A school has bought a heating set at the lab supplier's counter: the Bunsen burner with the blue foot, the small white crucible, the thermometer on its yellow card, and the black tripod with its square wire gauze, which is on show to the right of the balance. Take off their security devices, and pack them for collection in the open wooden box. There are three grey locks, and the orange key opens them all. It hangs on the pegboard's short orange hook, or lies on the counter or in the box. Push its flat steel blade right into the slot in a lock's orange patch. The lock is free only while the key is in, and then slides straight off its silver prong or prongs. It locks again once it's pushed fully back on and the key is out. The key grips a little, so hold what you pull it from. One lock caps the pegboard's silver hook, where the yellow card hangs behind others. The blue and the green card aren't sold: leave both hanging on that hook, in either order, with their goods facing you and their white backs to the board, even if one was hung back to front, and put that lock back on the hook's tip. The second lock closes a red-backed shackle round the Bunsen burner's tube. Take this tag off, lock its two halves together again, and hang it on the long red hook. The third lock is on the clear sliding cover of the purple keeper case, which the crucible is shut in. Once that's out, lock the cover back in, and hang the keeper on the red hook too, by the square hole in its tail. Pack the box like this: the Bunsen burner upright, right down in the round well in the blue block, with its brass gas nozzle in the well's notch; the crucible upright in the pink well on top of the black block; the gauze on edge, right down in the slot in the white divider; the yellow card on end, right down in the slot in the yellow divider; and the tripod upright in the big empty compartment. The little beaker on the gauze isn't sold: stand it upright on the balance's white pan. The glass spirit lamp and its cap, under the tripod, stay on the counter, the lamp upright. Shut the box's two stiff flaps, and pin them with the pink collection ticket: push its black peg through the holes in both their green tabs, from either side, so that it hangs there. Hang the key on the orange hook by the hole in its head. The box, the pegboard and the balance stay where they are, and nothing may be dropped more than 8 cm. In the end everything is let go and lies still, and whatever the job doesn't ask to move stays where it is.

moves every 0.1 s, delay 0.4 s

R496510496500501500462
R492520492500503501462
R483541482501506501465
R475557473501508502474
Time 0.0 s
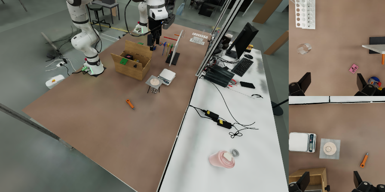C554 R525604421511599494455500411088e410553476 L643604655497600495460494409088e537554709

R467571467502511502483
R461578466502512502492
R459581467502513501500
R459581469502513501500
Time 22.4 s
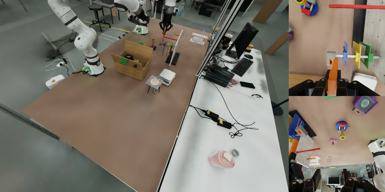C554 R514614551545565562419500558050e367553498 L559637545498600494594500466015e535575665

L500501502
hold
hold
hold
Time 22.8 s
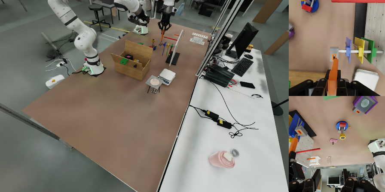C554 R514614551545565562419500558050e367553498 L556636544498600492593499464015e534574665

hold
hold
hold
R502503489497497499525 L497502499
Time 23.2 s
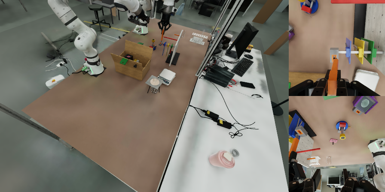C554 R514614551545565562419500558050e367553498 L556637545498600492593499463015e533573666

R504507479493494497525 L494505500
R508516456485487494523 L494505500
R511525437479481493514 L495504501
R514531422474475492506 L496502501
R516534415472472492500 L497500501
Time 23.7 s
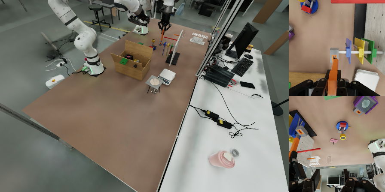C554 R514614550545565562418502558056e368553498 L556637544498600492593499463015e533573666

R518536413472469493500 L497499501
R519536414472467494500 L497499501
R519536415472465495500 L498499501e494497500
R520536415473463496500 Le493498500
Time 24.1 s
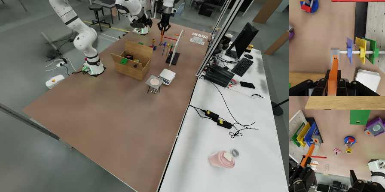C554 R517620532541573554411520540075e372552497 L555638544498600492593499463015e533573666

R520536415474462497500
R520536414475462499500
R520536413476461500500
R520535413477460502500
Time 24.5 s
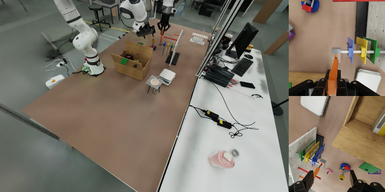C554 R521631504533585542406535503075e383550493 L554638545497600492593499463015e533573667

R521535413478459503500
R522535412478459505500
R522535414480459506500
R522534415481460507500
